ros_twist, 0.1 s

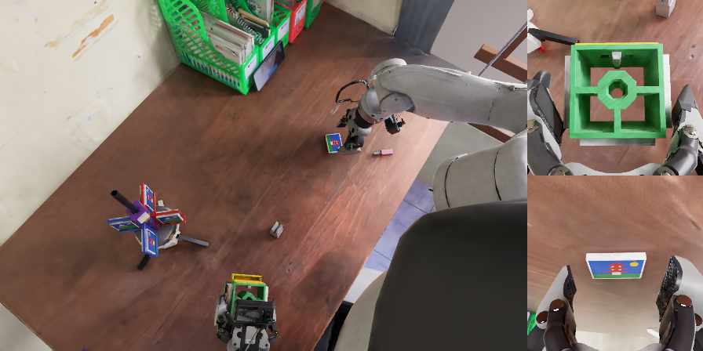R 170 -512 23, 22 12 -97, -44 90 1, 81. L 271 -23 119, 38 -76 -53, -93 -28 -25, 102. Camera 229 -14 903, 12 -34 -93, -94 -34 0

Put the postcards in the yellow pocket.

right_twist: {linear: {x: 0.009, y: 0.001, z: -0.027}, angular: {x: 0.00, y: 0.00, z: 0.00}}
right_gripper: {position: 0.082}
left_twist: {linear: {x: 0.000, y: 0.000, z: 0.000}, angular: {x: 0.00, y: 0.00, z: 0.00}}
left_gripper: {position: 0.062}
